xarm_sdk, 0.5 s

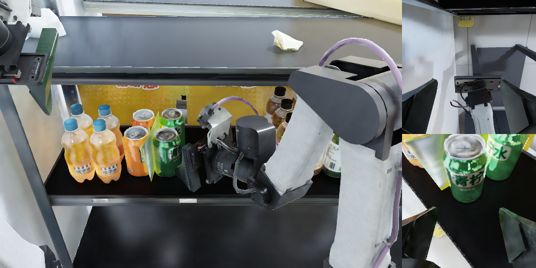R 337 16 75, 66 73 -21, 74 -67 0, 85. L 190 272 308, 44 -2 -90, -2 -100 1, 87. Camera -246 -4 566, 81 0 -58, 0 -100 0
right.set_servo_cartesian([337.4, 15.8, 74.5, 179.6, -78.0, 48.3])
right.set_gripper_position(829)
left.set_servo_cartesian([190.4, 271.5, 307.9, 179.2, -26.3, -0.9])
left.set_gripper_position(850)

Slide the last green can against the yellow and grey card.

right.set_servo_cartesian([304.6, 8.2, 133.5, 180.0, -83.7, 41.9])
right.set_gripper_position(827)
left.set_servo_cartesian([190.3, 271.4, 308.1, 179.1, -26.3, -0.9])
